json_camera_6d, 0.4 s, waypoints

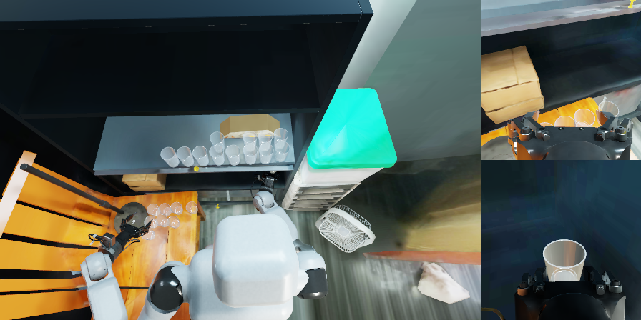R 194 45 1512, 27 -53 81, 95 27 -14, 54. L -454 266 1204, 29 -44 85, 94 30 -17, 88. Camera 1447, -1 -43 -90
{"right": {"position": [0.194, 0.045, 1.512], "rotation": [0.140, -0.806, -0.575, 0.954, 0.266, -0.141], "gripper": 0.054}, "left": {"position": [-0.454, 0.266, 1.204], "rotation": [0.179, -0.848, -0.500, 0.941, 0.296, -0.166], "gripper": 0.088}}

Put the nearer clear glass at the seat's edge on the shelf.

{"right": {"position": [0.193, 0.044, 1.514], "rotation": [0.137, -0.805, -0.577, 0.954, 0.264, -0.141], "gripper": 0.042}, "left": {"position": [-0.454, 0.266, 1.204], "rotation": [0.179, -0.848, -0.500, 0.941, 0.296, -0.166], "gripper": 0.088}}
